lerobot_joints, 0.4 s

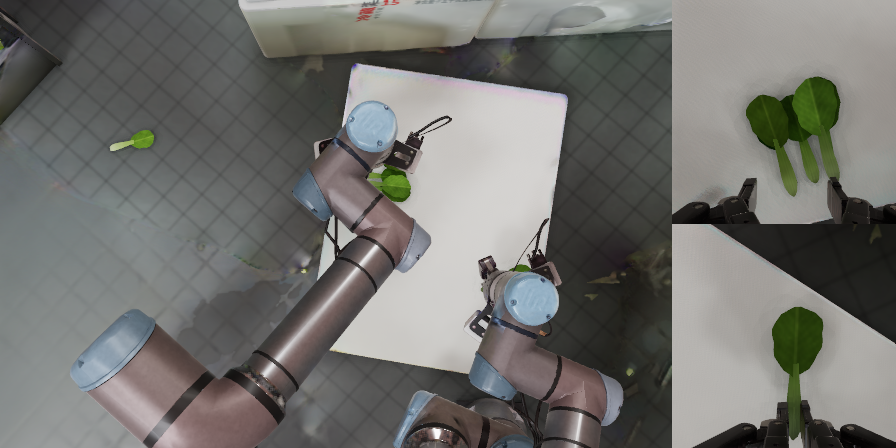R joints 68 -111 142 -121 -91 -135, 311 -262 97, -1 0 -100, -92 -40 1, 12. L joints 50 -66 92 -116 -91 -107, 562 -20 113, -1 1 -100, -93 38 1, 60. Camera 381 -3 1340, 4 4 -100, 2 -100 -4
{"right_j1.pos": 68.2, "right_j2.pos": -111.1, "right_j3.pos": 142.0, "right_j4.pos": -120.8, "right_j5.pos": -90.5, "right_j6.pos": -134.8, "right_grip.pos": 14, "left_j1.pos": 49.9, "left_j2.pos": -65.7, "left_j3.pos": 91.9, "left_j4.pos": -115.5, "left_j5.pos": -90.6, "left_j6.pos": -107.2, "left_grip.pos": 68}

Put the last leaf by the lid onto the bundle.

{"right_j1.pos": 67.9, "right_j2.pos": -112.1, "right_j3.pos": 141.5, "right_j4.pos": -119.7, "right_j5.pos": -90.3, "right_j6.pos": -130.0, "right_grip.pos": 0, "left_j1.pos": 49.9, "left_j2.pos": -66.3, "left_j3.pos": 91.4, "left_j4.pos": -114.8, "left_j5.pos": -90.6, "left_j6.pos": -102.3, "left_grip.pos": 100}
